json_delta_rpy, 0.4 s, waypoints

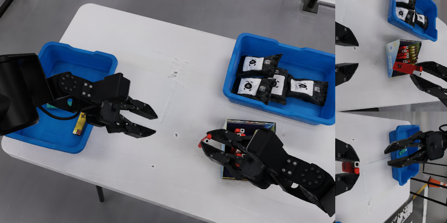R 399 72 195, 31 78 -54, 95 -26 17, 23. L 411 221 160, 23 -66 -71, -97 -21 -12, 33. Camera 126 82 874, 42 14 -90, 31 -95 0

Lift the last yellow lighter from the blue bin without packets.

{"right": {"position": {"x": -18.4, "y": -39.1, "z": -19.9}, "rotation": {"roll": -1.5, "pitch": 6.3, "yaw": -22.8}, "grip": 0.11}, "left": {"position": {"x": 0.7, "y": 99.5, "z": -21.5}, "rotation": {"roll": 5.5, "pitch": 7.6, "yaw": 30.3}}}
